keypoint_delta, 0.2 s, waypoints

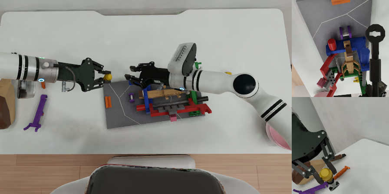R -53 662 223, -87 43 25, 40 32 86, 30. L -126 608 193, 79 62 7, -1 -11 99, 20. Camera 861, -2 98 22, 100 2 0

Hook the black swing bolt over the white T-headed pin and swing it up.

R500500500502501504498498496 L505509517507486498512479538
